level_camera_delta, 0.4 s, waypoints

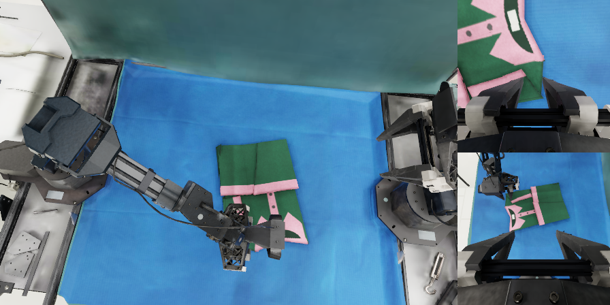R 301 528 226, -68 73 8, 10 -1 99, 68. L 55 817 109, 31 95 -1, -9 1 -100, 31. Camera 852, 2 92 40, 100 -2 0

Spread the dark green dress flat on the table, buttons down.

R500495500500500501500 L504485493498501497499
